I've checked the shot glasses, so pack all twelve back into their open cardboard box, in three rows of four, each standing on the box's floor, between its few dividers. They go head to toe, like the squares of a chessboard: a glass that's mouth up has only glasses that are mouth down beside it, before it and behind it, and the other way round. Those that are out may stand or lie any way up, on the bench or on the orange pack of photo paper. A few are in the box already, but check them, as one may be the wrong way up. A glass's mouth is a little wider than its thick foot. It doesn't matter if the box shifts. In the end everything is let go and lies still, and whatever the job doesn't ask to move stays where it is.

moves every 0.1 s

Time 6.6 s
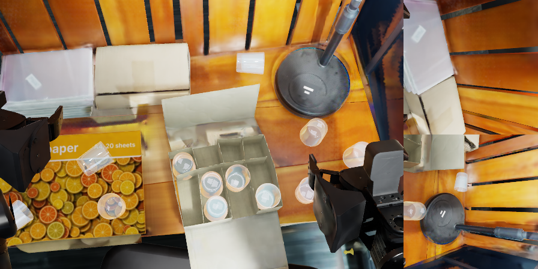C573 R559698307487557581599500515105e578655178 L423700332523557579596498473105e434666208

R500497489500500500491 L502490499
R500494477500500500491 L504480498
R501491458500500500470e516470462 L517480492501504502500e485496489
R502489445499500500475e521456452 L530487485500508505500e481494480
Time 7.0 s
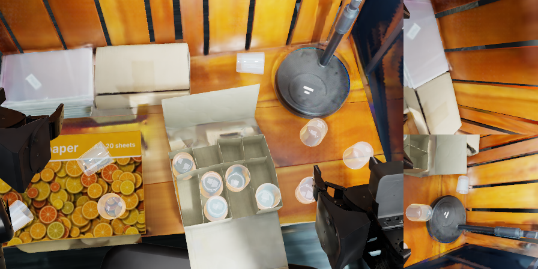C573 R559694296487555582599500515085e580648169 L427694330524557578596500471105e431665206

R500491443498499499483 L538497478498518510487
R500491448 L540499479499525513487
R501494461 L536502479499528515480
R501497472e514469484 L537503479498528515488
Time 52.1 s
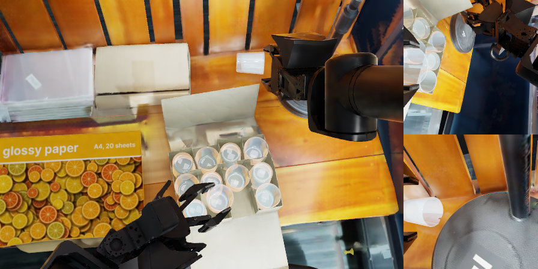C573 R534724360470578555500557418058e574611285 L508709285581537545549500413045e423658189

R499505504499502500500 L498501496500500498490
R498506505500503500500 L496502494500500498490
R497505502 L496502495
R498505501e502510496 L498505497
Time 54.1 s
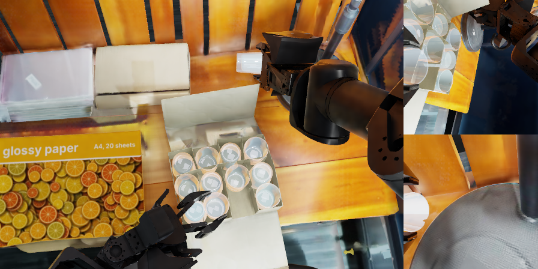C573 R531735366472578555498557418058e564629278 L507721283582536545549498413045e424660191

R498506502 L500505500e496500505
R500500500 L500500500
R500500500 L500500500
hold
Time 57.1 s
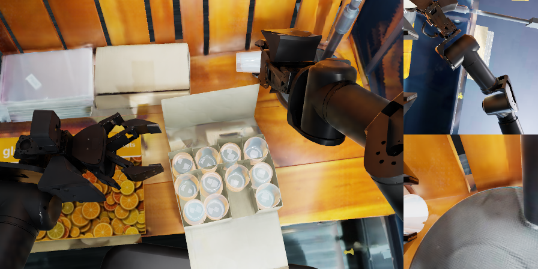C573 R531735368472578556497558419059e563633276 L483688304599486504502485401066e419661225

R500506494
R500506494
R500506494
R500506494
R500506494
R500506494
R500506494499499500474
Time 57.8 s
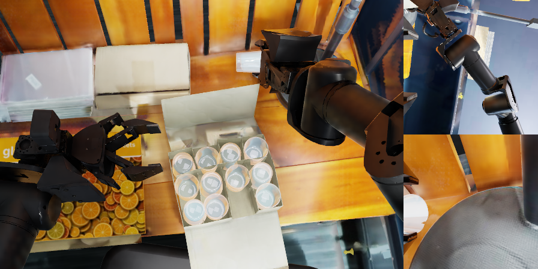C573 R530735368471577556497558419055e563633276 L483688304599487504502485401066e419661225

R500506494499499500474
R500506495499500499481
R501502494499500499489
R501502495499500499489
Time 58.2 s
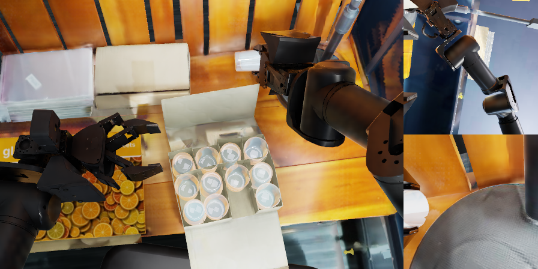C573 R530735367472578556497558419044e563632276 L483688304599487504502485401066e419661225

R501502496499499500489
R501502498
R501502498
R501502498
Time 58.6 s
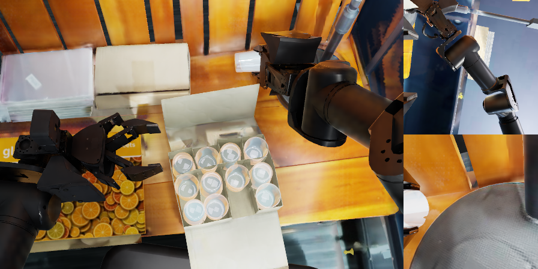C573 R530735367471578556498558418044e565632276 L483688304599487504502485401066e419661225

R501502498
R501502498
R501502498
R501502498
R501502498
R501500498
R501499498
R502487497
R503475496
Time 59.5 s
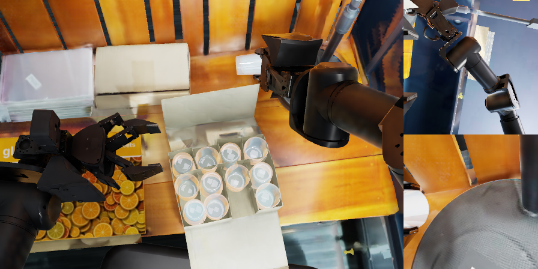C573 R531734365472579555498557418044e569627278 L483688304599487504502485401066e419661225

R505452496
R505437494
R503434493
R501438492501498502490
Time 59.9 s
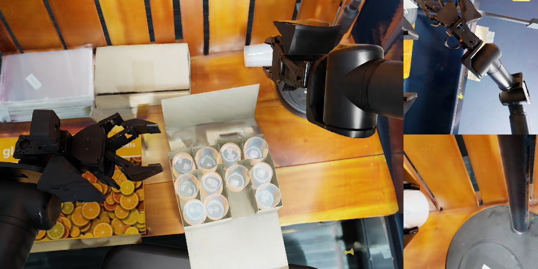C573 R534716361472579555498556417044e584610282 L483688304599487504502485401066e419661225

R494450481501498503490
R489460472501498503490
R476473455500497504490
R471479448501497504490
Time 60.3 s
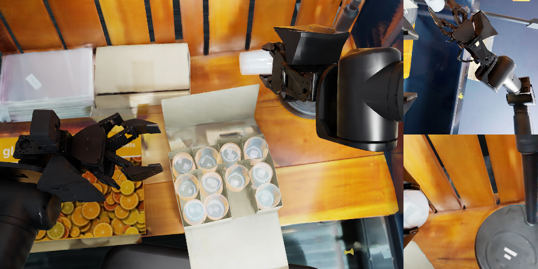C573 R528700347467577555497557418044e594597281 L483688304599487504502485401066e419661225

R466484440500497504490
R465485439500497505490
R465485439500497505490e496492503
R466487439500497504490e491494505
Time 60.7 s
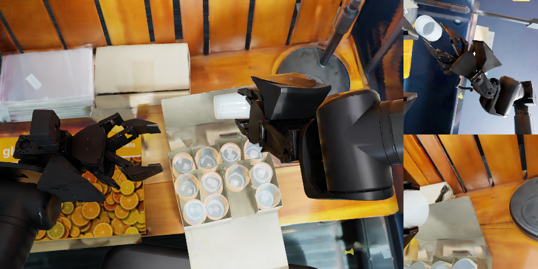C573 R517695326462575554496557418044e595595280 L483688304599487504502485401066e419661225

R470488446500496503490
R473490453500497503490
R480492467
R484494475
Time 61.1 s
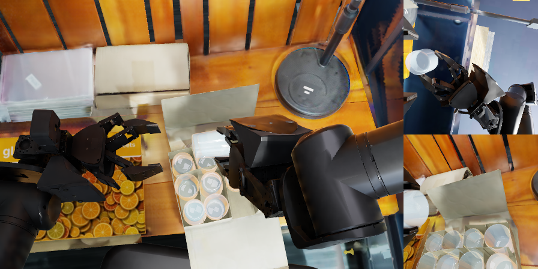C573 R507692306458574553497557418044e591596282 L483688304599487504502485401066e419661225

R492496490
R495498496
R499498501
R499498502
R499498502
R499498502
R499498502
R499498502
R499498501
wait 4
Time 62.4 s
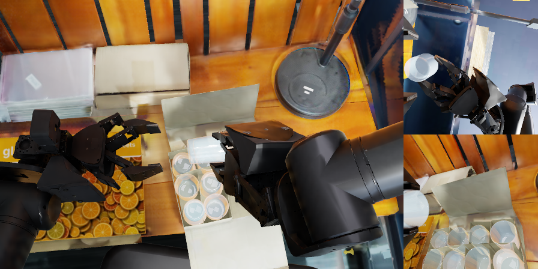C573 R505691304458574553497557418044e590597282 L483688304599487504502485401066e419661224

L509502497500496500500
L517504494501492500500
L526504492501491500500
L529503496501491500500
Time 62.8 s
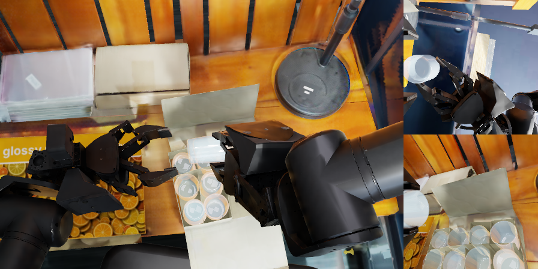C573 R505691304458574553497557418044e590597283 L490690303598487515513486402066e421662219

L526500498501495499500
L521500499
L511500501500500500461
L504499501500501500461
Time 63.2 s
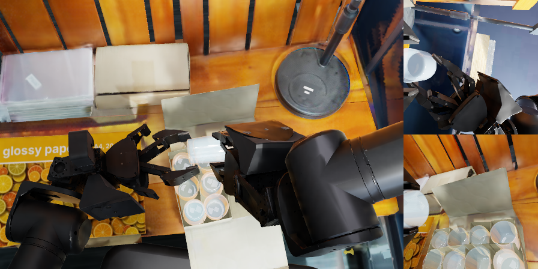C573 R505691304458574553497557418044e590597283 L497690302598487518516486402048e425664217

L501499501500500500471
L501499500500500500488
R500501500500500500514 L501500500500500500488
R500501500500500500513 L501500500500500500488
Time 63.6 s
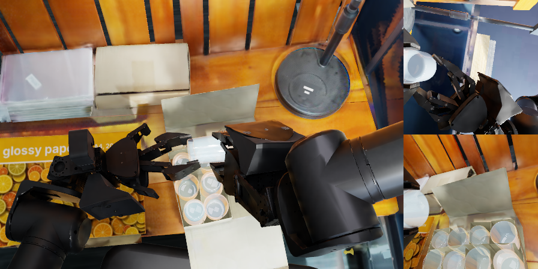C573 R505691304458574553497557418046e590597283 L497690302598487518516486402040e425664218

R511501502500500500510 L489499498501501502490
R521502504 L478498496501501503490
R531499502500498497507 L481501491502504514490
R534493499501495496506 L492506486503507523490
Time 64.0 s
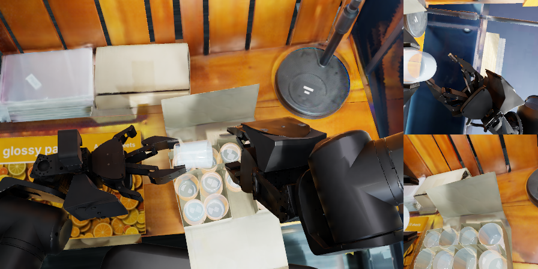C573 R511691305457574552499557418057e596595280 L491692301599496515515487402040e418661216

R537482495503488492523 L509505485505509528490
R541475492504483488520 L522507484504510529490
R544466492505479485528 L529504485505511528490
R547463491506477484518 L528503487505511529490
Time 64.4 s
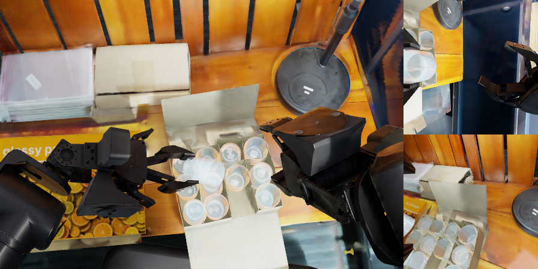C573 R526682301457578545527559423083e606578272 L496697295593538504505497400040e407655218

R544463492506479485512 L528504488505511529490
R543466492505482486500e505435461 L529503488505511528490
R536471495505485488500e497443465 L529504487505511528490
R533476497505488490500 L530503486505511529490
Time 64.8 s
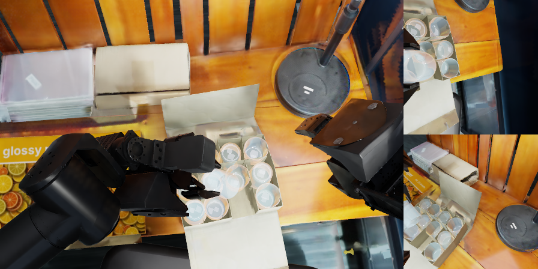C573 R542668297460583538560555442094e609552257 L507702291563577496491502400040e413654236

R524482497503494494500 L529505486504511529490
R520487498501498496500e489473482 L529506486504511529490
R510493499e486480494 L524511488504510526490
R506498501 L521514490504509523490
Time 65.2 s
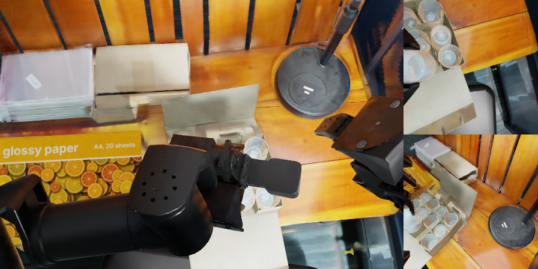C573 R547663296462585538565553446094e606543251 L517705286529595494477501403040e430651257

R503500501 L510518495502505515490
L504519499501503506490
Re492495503 L497514501
Re492495503 L500505498
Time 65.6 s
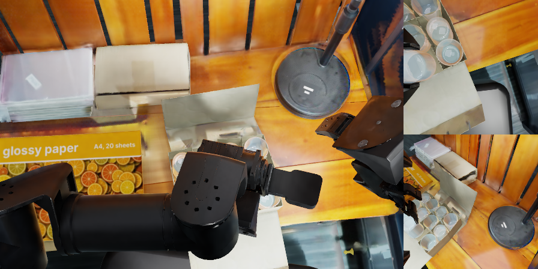C573 R547663296462584538565553446094e604542251 L519710285520598494474500404040e437650262

R502501500
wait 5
L501501497
L501502494501500499490
L502503493
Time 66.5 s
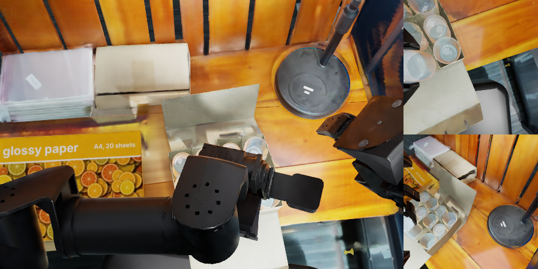C573 R548663296462585538565553445094e603541252 L520711283521598495473500404040e438650261

L500502495
L499503499
L500505501
L499507501e499507491
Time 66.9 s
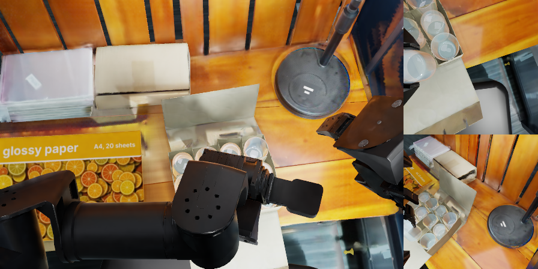C573 R548663296462585538565553445094e603541252 L520713283521598495473501404040e437651259

L499507501e499507490
L500507499
L500507501
L500507502
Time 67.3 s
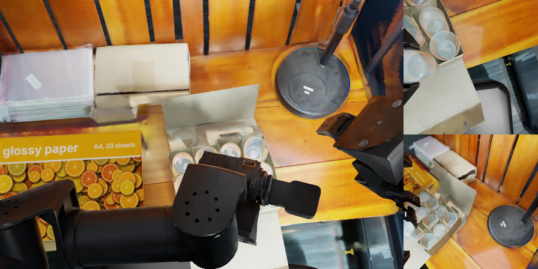C573 R548663296462585538565553445094e603541252 L520716282521598495473501404040e438653257

L500507501
L500506502
L499506503
L499506504
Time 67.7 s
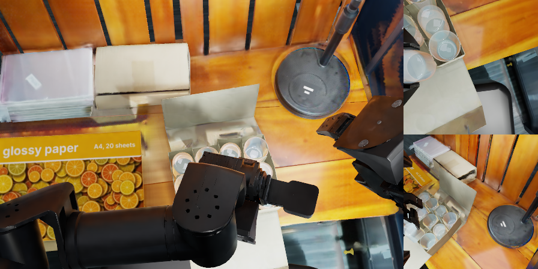C573 R548663296462585538565553445094e603541252 L520718283521598495473501404040e438654256

L498506504
L499506504
L499506504
L499506504
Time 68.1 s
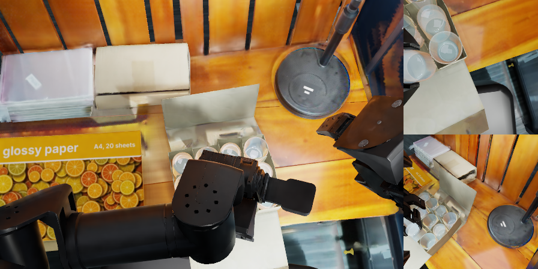C573 R548663296462585538565553445094e603541252 L520721284521598495473501404040e438654255

L499506505
L499506504
L499506504
L499505503
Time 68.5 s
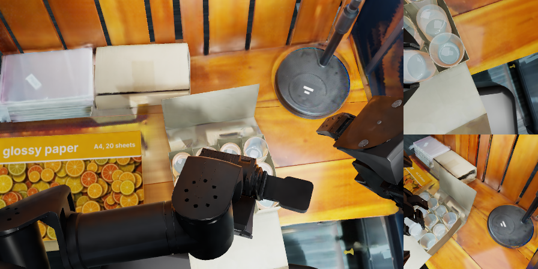C573 R548663296462585538565553445094e603541252 L519723286521598495473501404040e438655255

L499502502
hold
hold
hold
L500499501500499499514
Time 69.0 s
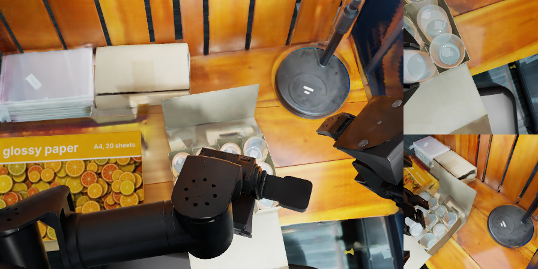C573 R548663296462585538565553445094e603541252 L519724286521598495474501404041e438655254

L500499501500499499513
L500499500500500500510
hold
L499488500
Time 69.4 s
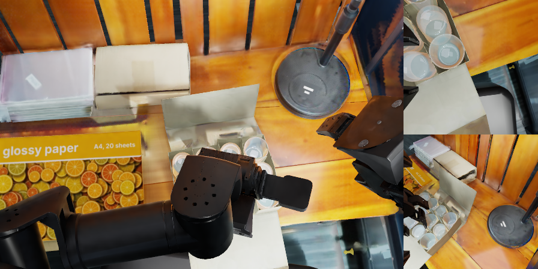C573 R548663296462585538565553445094e603541252 L519723286521598495474500403051e437655255

L498476501
L487471503501500500506
L475474502501500500506
L456477501501500500525
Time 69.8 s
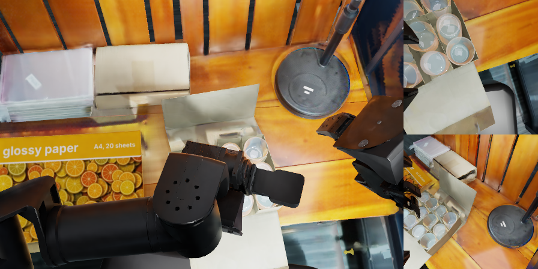C573 R548663296462585538565553445094e603541252 L512713286521598495474500403059e430651256

L444478501501501499522
L435480502501500500531
L435480499500500500520
L436481499500500499512
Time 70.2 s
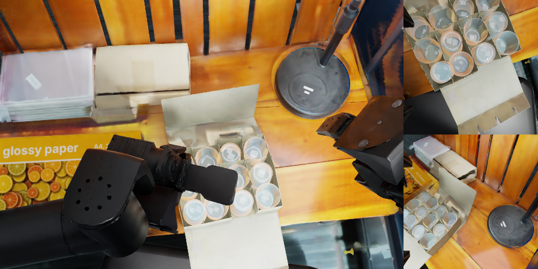C573 R548663296462585538565553445094e603541252 L489707286521598495474501403091e409645251

L435481500
L443483501
L451485501
L466489501
